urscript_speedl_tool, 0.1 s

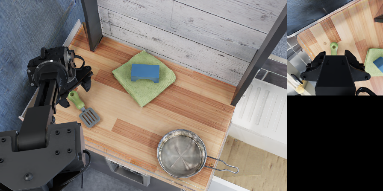R -142 718 284, 2 100 0, 76 -2 65, 43. Camera 770, 0 93 36, 100 0 0

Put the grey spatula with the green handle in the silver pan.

speedl(in_tool([0.003, -0.005, 0.009, 0.00, 0.00, 0.00]), a=5)
rq_move(27)
